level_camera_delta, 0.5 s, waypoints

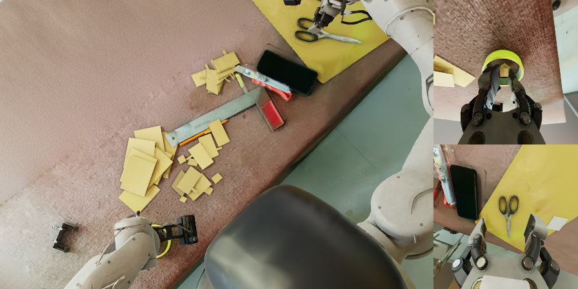R 256 1066 552, -25 96 7, 25 0 97, 85. L -163 1147 -27, 0 100 0, 17 0 -99, 15. Camera 1173, 0 98 19, 100 0 0

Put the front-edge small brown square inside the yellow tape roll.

R500500500500500500501 L500505500500500500513
